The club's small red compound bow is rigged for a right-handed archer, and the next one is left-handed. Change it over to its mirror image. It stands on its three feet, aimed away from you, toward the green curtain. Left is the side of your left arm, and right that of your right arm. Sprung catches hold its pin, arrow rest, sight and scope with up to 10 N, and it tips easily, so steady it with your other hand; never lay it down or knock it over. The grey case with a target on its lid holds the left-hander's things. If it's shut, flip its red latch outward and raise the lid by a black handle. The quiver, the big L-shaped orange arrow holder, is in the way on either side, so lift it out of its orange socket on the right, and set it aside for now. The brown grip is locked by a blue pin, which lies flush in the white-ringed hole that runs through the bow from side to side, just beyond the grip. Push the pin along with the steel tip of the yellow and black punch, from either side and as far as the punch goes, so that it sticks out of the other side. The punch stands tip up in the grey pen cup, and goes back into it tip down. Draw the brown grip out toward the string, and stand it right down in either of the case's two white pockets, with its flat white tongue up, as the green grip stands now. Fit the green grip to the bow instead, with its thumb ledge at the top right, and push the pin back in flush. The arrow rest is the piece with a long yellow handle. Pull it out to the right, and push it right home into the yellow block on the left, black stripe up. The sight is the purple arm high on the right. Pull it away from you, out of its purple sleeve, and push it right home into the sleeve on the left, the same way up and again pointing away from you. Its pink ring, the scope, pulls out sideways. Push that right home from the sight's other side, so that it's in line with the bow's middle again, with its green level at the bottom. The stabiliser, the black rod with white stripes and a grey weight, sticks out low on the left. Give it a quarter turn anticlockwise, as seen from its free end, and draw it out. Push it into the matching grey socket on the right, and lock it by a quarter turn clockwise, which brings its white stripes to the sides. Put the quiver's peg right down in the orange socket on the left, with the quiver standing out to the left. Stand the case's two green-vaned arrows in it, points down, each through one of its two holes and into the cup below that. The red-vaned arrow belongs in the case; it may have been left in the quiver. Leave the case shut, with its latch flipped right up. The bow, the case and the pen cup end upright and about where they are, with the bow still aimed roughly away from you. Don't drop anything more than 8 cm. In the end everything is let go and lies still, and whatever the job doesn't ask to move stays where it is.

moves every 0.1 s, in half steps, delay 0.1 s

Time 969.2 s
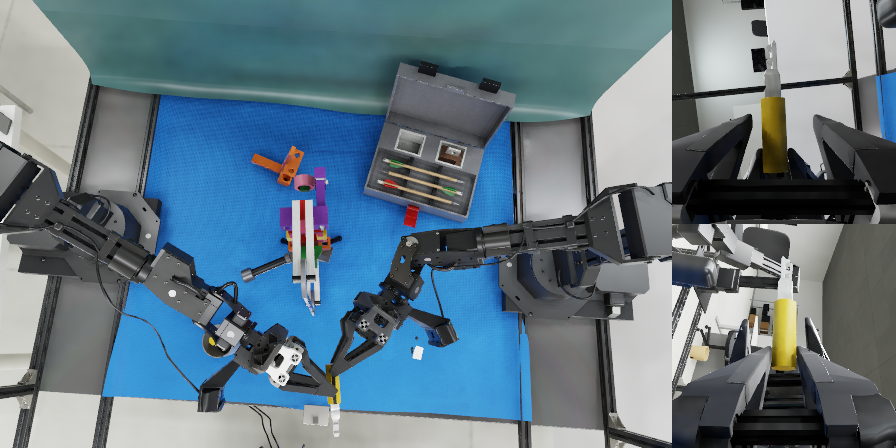C576 R502681243442499418513401492017 L503682236581515444491599514045

L506486496
L504486496
L504486498
L502486498
L502486498
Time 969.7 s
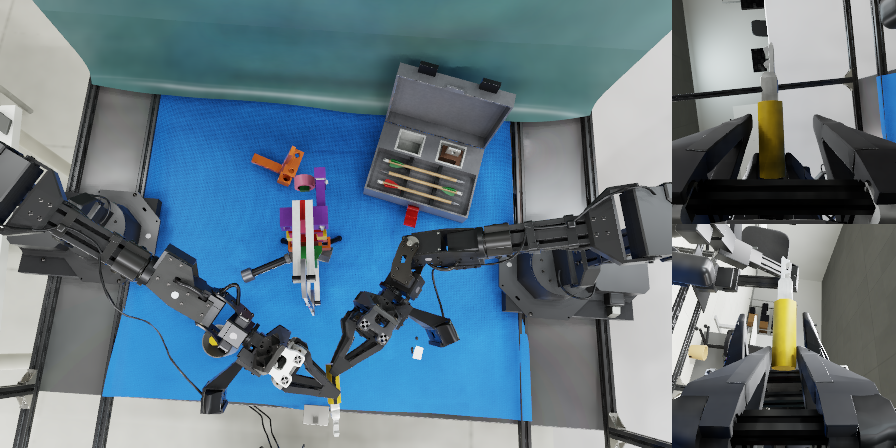C576 R502681244442499418513401492017 L504682235581515444491599514045

L502488498
L502492500
hold
hold
